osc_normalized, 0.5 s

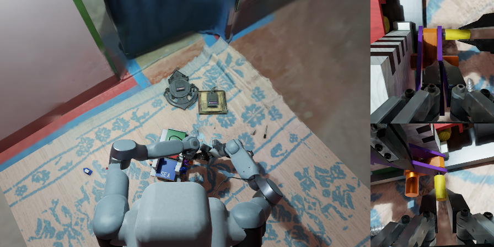R 377 -82 43, -3 72 -69, 93 -23 -28, 12. L 358 -44 71, -3 1 -100, -23 -97 0, 5. Camera 48 -24 1555, 35 0 -94, 0 -100 0

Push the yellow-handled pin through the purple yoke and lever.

[0.009, 0.041, -0.008, 0.000, 0.000, 0.000, 1.00, 0.000, 0.000, 0.000, 0.000, 0.000, 0.000, 1.00]
